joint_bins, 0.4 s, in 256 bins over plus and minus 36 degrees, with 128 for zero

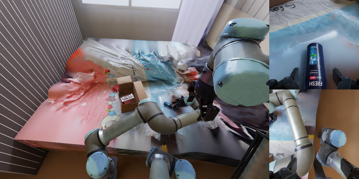R joints 68 -121 71 -41 -94 -120, 171 -189 593, -4 -7 -100, -99 -14 5, 87. L joints 27 -23 35 -76 -61 46, 579 -317 26, 26 56 -79, 91 -42 0, 72. Camera -87 53 987, 66 2 -75, 7 -100 3

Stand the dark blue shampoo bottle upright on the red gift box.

128 128 128 128 128 128 255 128 129 128 127 128 128 209
